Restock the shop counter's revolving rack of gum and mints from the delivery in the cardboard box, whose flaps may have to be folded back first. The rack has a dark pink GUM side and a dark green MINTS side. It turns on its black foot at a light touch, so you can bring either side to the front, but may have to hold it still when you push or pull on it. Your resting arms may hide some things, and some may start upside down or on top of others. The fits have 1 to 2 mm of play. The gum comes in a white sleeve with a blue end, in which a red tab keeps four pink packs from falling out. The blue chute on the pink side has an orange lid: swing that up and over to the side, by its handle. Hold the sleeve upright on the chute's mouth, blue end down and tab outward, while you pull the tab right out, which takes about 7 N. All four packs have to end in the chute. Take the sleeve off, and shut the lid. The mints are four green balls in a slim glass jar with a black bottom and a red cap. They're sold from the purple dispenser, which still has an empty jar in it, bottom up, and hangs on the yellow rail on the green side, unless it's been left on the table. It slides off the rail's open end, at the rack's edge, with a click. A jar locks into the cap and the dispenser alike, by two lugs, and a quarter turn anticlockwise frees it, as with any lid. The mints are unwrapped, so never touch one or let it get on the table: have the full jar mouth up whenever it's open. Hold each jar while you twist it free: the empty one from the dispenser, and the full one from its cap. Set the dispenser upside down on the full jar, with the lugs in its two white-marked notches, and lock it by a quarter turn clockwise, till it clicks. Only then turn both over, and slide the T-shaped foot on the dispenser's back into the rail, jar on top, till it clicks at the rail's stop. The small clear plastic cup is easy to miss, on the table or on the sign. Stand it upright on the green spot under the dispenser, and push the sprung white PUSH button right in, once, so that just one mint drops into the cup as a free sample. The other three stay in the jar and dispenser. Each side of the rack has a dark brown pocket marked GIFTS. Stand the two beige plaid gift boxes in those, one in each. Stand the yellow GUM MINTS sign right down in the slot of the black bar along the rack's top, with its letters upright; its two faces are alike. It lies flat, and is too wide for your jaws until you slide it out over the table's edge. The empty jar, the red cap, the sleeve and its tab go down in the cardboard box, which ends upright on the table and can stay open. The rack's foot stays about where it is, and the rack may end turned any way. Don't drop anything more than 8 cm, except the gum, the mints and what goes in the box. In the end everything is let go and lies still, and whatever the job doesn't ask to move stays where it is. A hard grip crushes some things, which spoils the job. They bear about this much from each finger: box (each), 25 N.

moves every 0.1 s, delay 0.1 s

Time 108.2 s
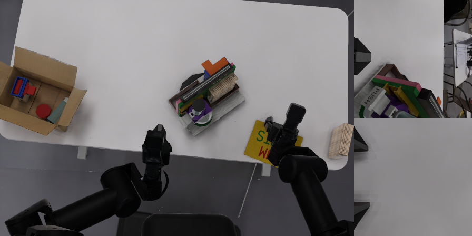C578 R587855323521582553592501461071e590765223 L480826317508557582599500490000e406767235

R495503481 L480495498
R496503481 L493499498
R498489485499499499460 L501500498
R500474489500498498460
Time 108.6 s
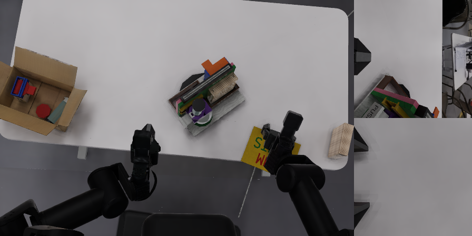C578 R585854318522583552592500462059e593764217 L477825317508557582599501490000e402765234

R501469488505492495472e519491474
R500474481509487492491e521488467
R499484471508487490500
R499488470507487490500
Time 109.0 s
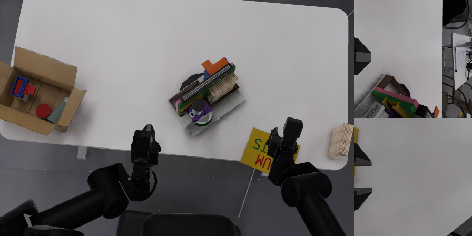C578 R585841313522573564597493475032e600760207 L477825317508557581599500490000e402765234

R497494470506486490500
R498497470506486488500
R497501470506487488500
R497504471506488488500
